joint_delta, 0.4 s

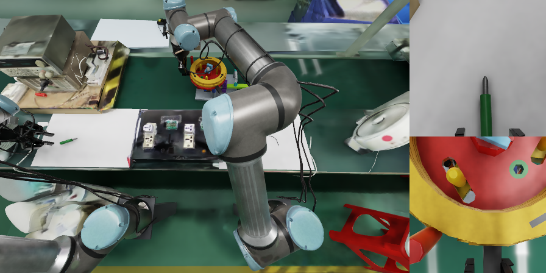R joints 112 -43 51 -98 -90 -66, 695 112 137, 0 1 -100, -100 4 0, 26. L joints 138 -65 100 -114 -110 -61, 339 745 63, 13 -36 -92, -94 -35 0, 44. Camera 76 1 753, 38 0 -93, 1 -100 0

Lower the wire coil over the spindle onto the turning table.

R495521465515500560499 L500500500500500500501
